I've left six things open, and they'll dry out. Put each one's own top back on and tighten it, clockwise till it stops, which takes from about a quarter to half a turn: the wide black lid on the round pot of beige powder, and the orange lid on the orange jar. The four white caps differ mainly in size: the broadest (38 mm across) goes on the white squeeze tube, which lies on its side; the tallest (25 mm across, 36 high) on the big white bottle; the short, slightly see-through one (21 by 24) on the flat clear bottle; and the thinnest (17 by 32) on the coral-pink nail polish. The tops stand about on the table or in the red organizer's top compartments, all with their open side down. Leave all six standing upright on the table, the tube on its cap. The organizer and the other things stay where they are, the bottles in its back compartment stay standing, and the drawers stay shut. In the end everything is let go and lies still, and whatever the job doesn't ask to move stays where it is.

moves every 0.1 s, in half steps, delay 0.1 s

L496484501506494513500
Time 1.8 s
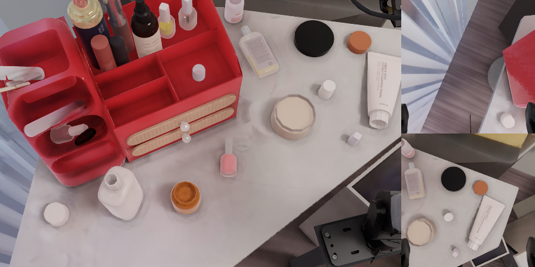C570 R575634353489588547597500523099 L399636310486589544597502526098

L491468503514490527500
L491454507520486536500
L493442503524484537500
L495436503528484535500
L497436506529482533500
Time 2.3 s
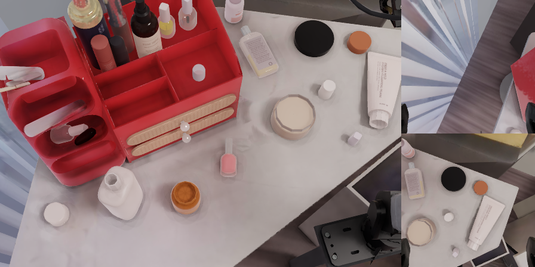C570 R575634353489588547597500523099 L400629314470579554594515530098

L509434510533484532500
L516432515537484531500
L530438517540488525500
L541446519539490519500
L538456515532490514500
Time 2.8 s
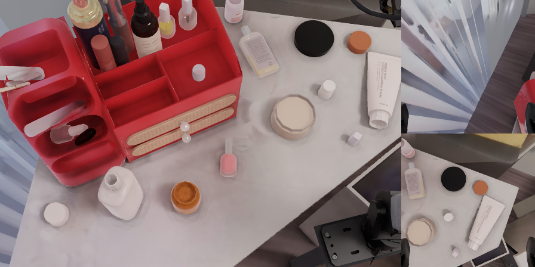C570 R575634353489588547597500523099 L407619320459559569591523535098

L542470513527494509500
L550480517525498506500
L562486519524502504500
L541488509518500503500
L536494504514500502500
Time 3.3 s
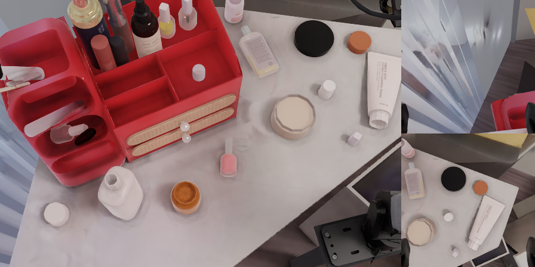C570 R575634353489588547597500523099 L422616327461545580592522533098

L541500507512502500500
L555506509510506500500
L557510512510506500500
L559514512508506501500
L559520512506508501500
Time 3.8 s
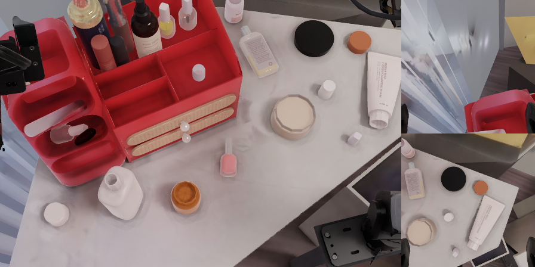C570 R575634353489588547597500523099 L434619329468541585594521526098

L559522510504508501500
L559522508504508501500
L566522505506510501500
L573524502506510501500
L575526499506512501500
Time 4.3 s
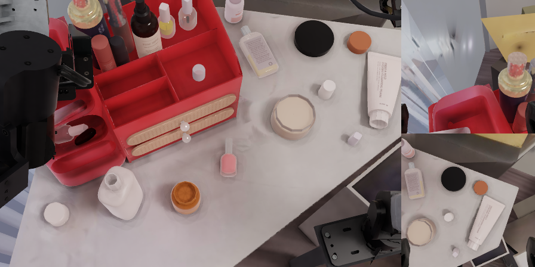C570 R575634353489588547597500523099 L448624331476539589596521517098

L553518499506506499500
L550520494506506499500
L558520492509508497500
L573528490506510499500
L552524493504506501500
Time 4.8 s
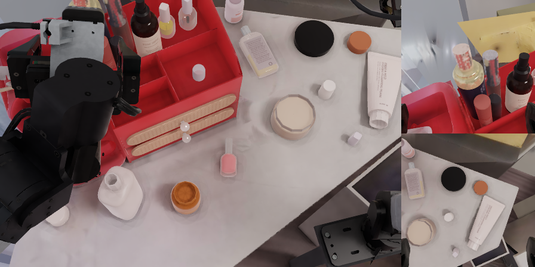C570 R575634353489588547597500523099 L463630330486537592598519507098

L550524490506506499500
L557522485509506497500
L570528482509510497500
L551526486504506499500
R481512491496498497500 L547528486504504499500
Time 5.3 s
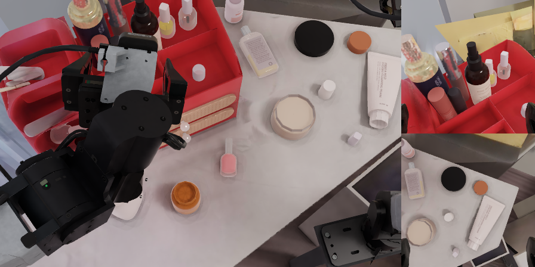C570 R575634353489588547597500523099 L478637327496534594598519497098

R465522482494498497500 L554526483507506495500
R451530475492498497500 L567536477509508495500
R469516478 L546530481506504499500
R467512478499502496493 L544534481506504499500
R458514474499500496493 L548534482507504493500
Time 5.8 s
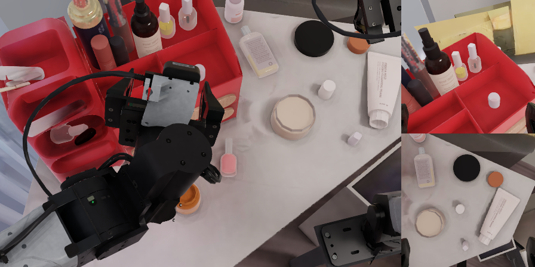C570 R566640349488591540596500528097 L489643324504531595598516491098

R445522468497498495500 L561544476507506493500
R464516476 L544540481504504499500
R464514476500504498495 L540540480507504497500
R458516473502502498495 L544540479509504493500
R447520467500498498500 L555552475507506497500
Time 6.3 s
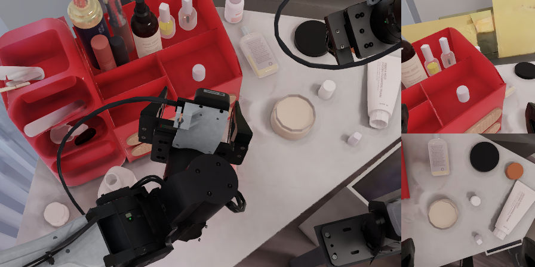C570 R555646343489593534594499534089 L501650320512526596598510485098

R464512476 L540546480504504503500
R463516479500502498495 L539542476506504501500
R455522476498502498495 L544538471509506497500
R444530470496498497500 L553550464508510501500
R458524483 L535546474505508507500
